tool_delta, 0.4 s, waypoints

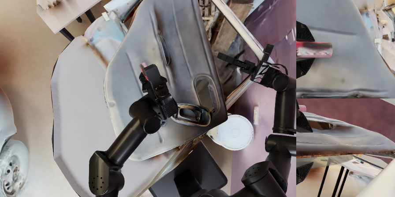R 336 1156 264, -89 17 42, 28 93 23, 56. L -4 1080 165, -29 79 55, 90 2 44, 31. Camera 1321, 0 100 5, 100 0 0

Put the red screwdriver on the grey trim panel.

R500500500500500500498 L493500508500500500481
